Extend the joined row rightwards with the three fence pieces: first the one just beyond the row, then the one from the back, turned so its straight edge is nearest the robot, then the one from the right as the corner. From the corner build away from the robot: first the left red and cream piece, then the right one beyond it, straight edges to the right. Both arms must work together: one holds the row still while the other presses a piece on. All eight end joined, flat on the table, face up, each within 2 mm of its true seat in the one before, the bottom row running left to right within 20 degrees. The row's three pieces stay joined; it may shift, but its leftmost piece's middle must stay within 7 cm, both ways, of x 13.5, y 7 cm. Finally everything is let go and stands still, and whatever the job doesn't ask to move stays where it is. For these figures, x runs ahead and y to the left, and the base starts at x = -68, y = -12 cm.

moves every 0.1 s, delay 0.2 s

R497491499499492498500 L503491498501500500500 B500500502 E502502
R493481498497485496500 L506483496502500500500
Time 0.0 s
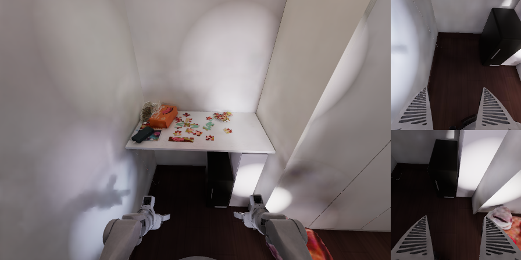C537 R566706351505585552600496498119e553606230 L451712348503587549600497500119e438606230 E500536

R496478496497482494500 L508480493503500500500
R497476498497482494500 L507481492
R498476498497482494500 L507481492502500501500
R499475500498482494500 L507480493503500501500
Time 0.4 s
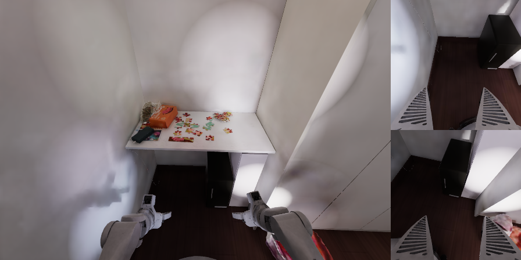C537 R562700350498587549598492519119e562607229 L454705348503585552600497499119e439606225 E500536

R499476499498482493500 L507481492503500500500
R498476499498482493500 L507481492
R498475500497482494500 L507481492502500500500
R499475501497482494500 L507480493503500500500
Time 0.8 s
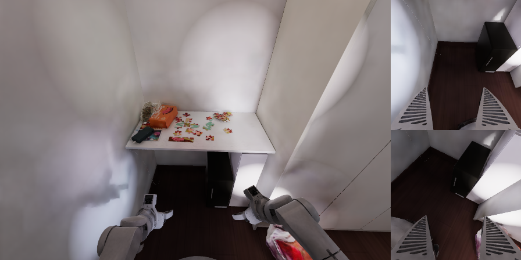C537 R559691347492590544589486544119e578605232 L457696346503583556600497499119e440605219 E500536

R499474502498482494500 L506481492503500501500
R498474501498482494500 L506480493503499501500
R498474502498482494500 L507480494
R498474503498482494500 L507479494502500500500
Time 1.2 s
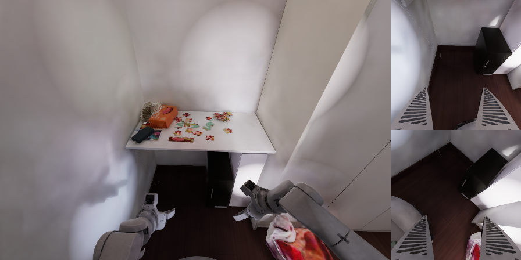C537 R556682345488592537572483567119e593600241 L460688344503581559600497499119e442603214 E500536

R498473503498482494500 L506480493503500500500
R498472504499482494500 L506481492503500500500
R497471505499482495500 L506479494503500500500
R496471506499482495500 L506479495503500501500
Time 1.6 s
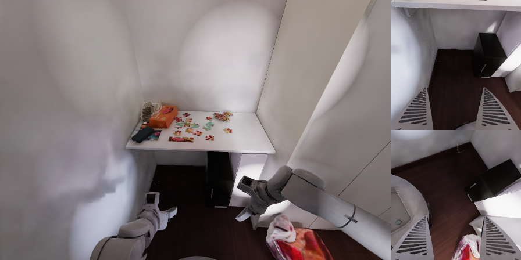C537 R553673343486595528551482584119e606591252 L463679341503578562600497499119e444602209 E500536

R497470508500482494500 L506480494503500501500
R496469509500482495500 L506480493
R495469509500482495500 L506479494503499500500
R494470508499482495500 L506480494
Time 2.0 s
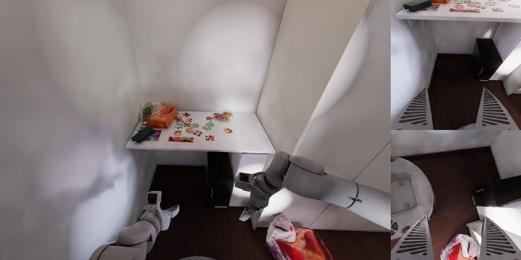C537 R551665340486597520526484595119e614580263 L466671340503575566600498499119e445600204 E500536

R493470508499482495500 L506480494503500500500e498495490
R493470508500482495500 L506479494503500501500e496495490
R493471506499482495500 L507479494503500500500
R492472504499482496500e502472526 L507479495503500500500
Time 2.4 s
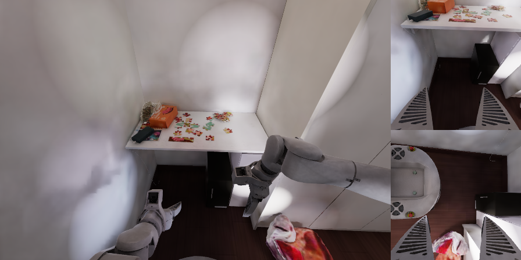C537 R548655340489599512499487599119e616571273 L469662338502573569600498499119e445598200 E500536

R491473504499482496500e501470526 L507480494503500500500
R493467511500482495500 L506479495503500500500
R492470506499481495500 L505479495503500501500
R491469506499481496500 L505479495503500501500
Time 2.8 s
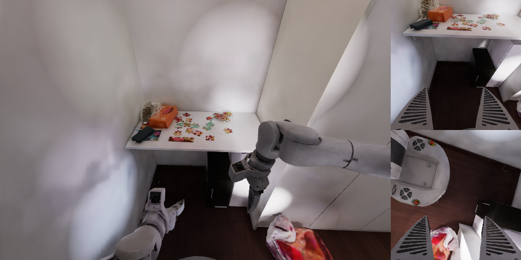C537 R546646338494600506473493596119e616561282 L473654336503570572600497499119e445596197 E500536

R491468508500481496500 L506479495503500500500
R491468508500481495500 L506478495503499500500
R493478507500489497500e493469518 L502487497
R496487510502497500500 L499496499
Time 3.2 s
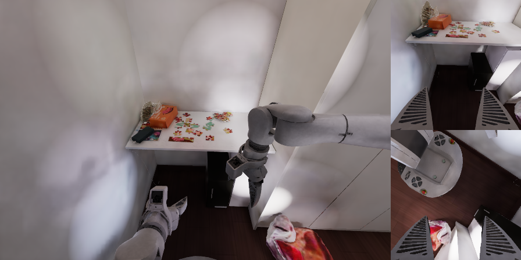C537 R543637336500600500448500585119e615548292 L476645334502567574600498499119e445594194 E500536

R499496504 L498499500
L498499500
L498499500
hold
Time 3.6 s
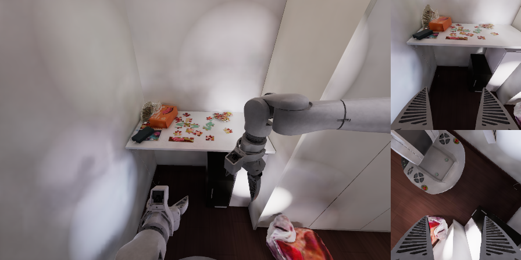C537 R542633339501600501443500582119e614542296 L476643333502566575600497499119e446593193 E500536

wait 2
R497501501500498500500e498498502
R490502503502493500500e496493506
R481502506503487501500e492486511
R475501507504481501500e489478515
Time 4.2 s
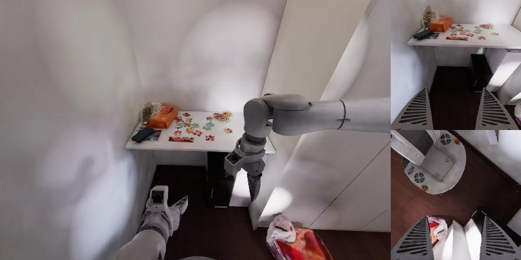C537 R542633338501600501441500581119e613540296 L476643333502566575600498499119e445593193 E500536

R473500508505477501500e487469517
R474500505505476501500e485461517
R481499502504475500500e484454515
R492498499503476499500e483449511
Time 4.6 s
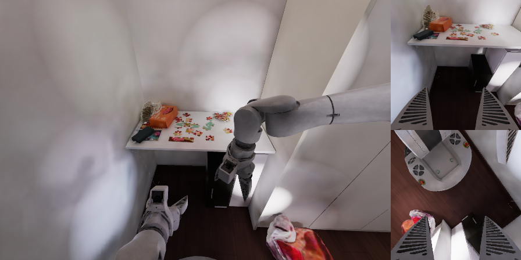C537 R533637338498600504421496562119e609531301 L476643333502566575600498499119e445593193 E500536

R504496498501479499500e484445506
R515493498500483499500e484444501
R523489501500487498500e485446496
R528485502499491497500e486451493
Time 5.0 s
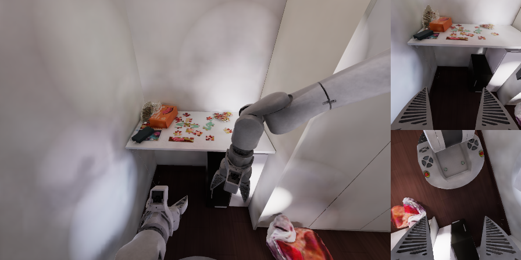C537 R533639334497600504406496535119e603512305 L476643333502566575600498499119e445593193 E500536

R527484503499494498500e488458491
R522485504500497499500e491468491
R513489505e494480494
R505494504e497491498
